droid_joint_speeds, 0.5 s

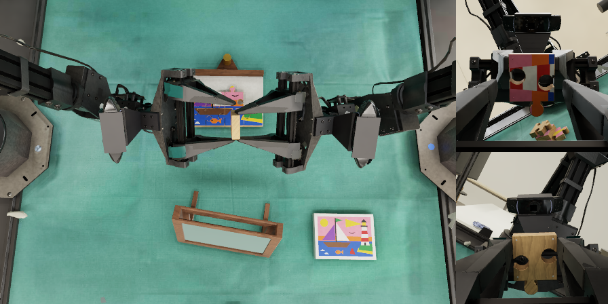R joints -9 19 50 -19 -90 -24, -3 -14 196, -20 92 34, 87 1 50, 35. L joints 11 21 51 19 -90 25, 8 13 181, -18 -94 30, -87 0 -50, 51. Camera -133 8 664, 19 1 -98, 1 -100 0

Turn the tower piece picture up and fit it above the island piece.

[0.00, 0.00, 0.00, 0.00, 0.00, 0.00, 0.63, 0.00, 0.00, 0.00, -0.01, 0.01, 0.00, 0.61]
